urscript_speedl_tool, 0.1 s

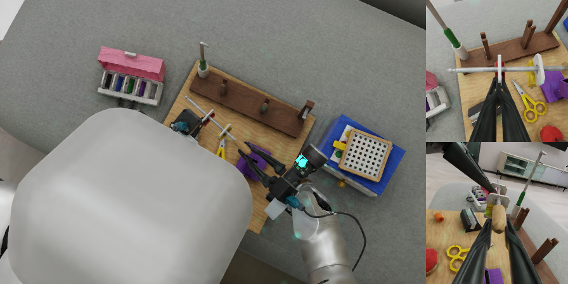R 60 890 127, -74 1 67, 64 -28 72, 13. L -21 884 175, 54 57 61, 74 1 -67, 2. Camera 1007, 0 99 16, 100 0 0

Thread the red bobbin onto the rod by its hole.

speedl(in_tool([0.000, 0.000, 0.000, 0.00, 0.00, 0.00]), a=5) # right
rq_move(255) # right
speedl(in_tool([0.003, 0.012, -0.001, -0.06, 0.02, 0.05]), a=5) # left
rq_move(161) # left
